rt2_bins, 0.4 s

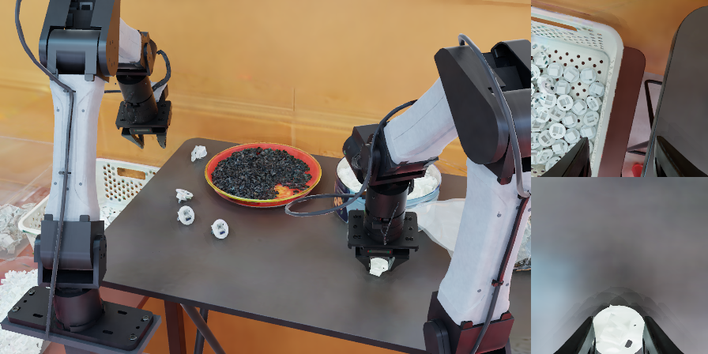R 245 -125 20, 28 2 -96, 18 -98 3, 32. L 478 377 41, 37 6 -93, 23 -97 3, 43. Camera -563 -185 648, 82 25 -51, 29 -96 0

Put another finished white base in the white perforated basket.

0 128 128 128 128 128 128 199 129 94 127 130 123 129 144
